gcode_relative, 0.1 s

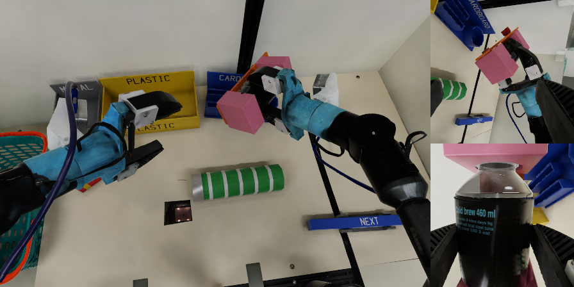R 430 -184 245, 74 48 -47, -35 -31 -88, 70. L 324 16 325, 53 -72 -45, 20 -41 89, 92. Camera 114 -36 706, 41 -7 -91, -13 -99 2

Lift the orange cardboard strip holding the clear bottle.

T1 G91 G1 X-5.9 Y8.1 Z5.5 A4.5 B1.4 C-1.3 S30.6
T2 G91 G1 X1.1 Y-13.8 Z-3.8 A-2.6 B3.0 C0.5 S92.2
